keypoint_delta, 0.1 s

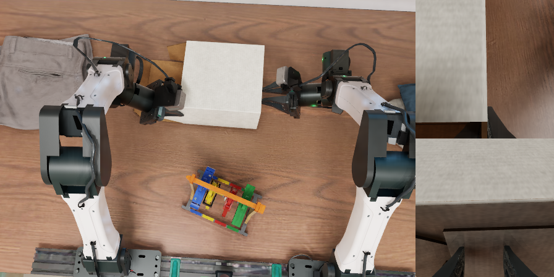R 145 846 376, -92 37 13, 14 0 99, 30. L -75 847 330, 75 65 -9, -11 -1 -99, 3. Camera 921, 0 96 30, 100 0 0

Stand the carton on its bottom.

R496496501499497503497497494 L505498498497504502496503493
